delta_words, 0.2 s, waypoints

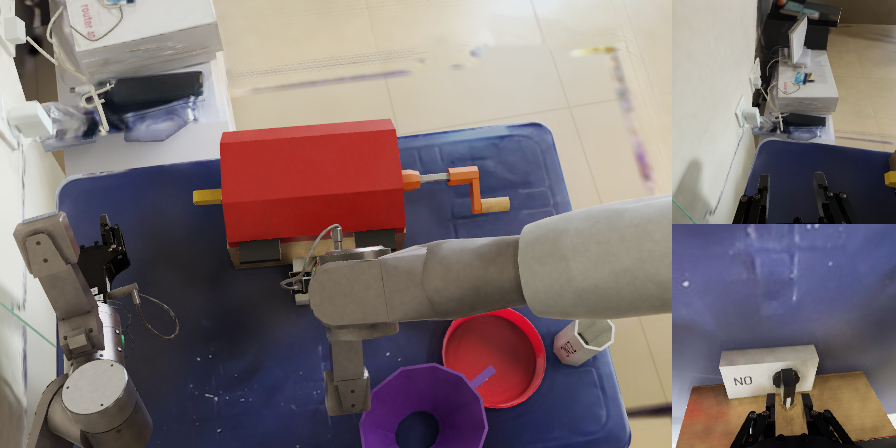R -17 927 288, -13 93 35, -99 -11 -10, 23. L -293 843 316, -28 43 86, 95 0 31, 41. Camera 988, 0 93 36, 100 0 0

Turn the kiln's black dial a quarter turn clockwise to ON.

R down 7 away 2 tipaway 0 open 1 L right 0 open 1
